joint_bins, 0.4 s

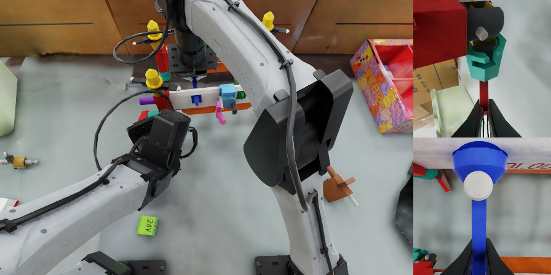R joints 29 135 139 -80 6 23, 448 29 152, 25 2 -97, 9 -100 0, 10. L joints -27 85 31 6 -49 55, 338 168 91, 74 47 -48, -45 -19 -87, 7. Camera 80 6 553, 43 -1 -90, -3 -100 0

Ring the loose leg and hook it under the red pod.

128 128 128 128 128 128 0 141 122 120 136 163 107 0
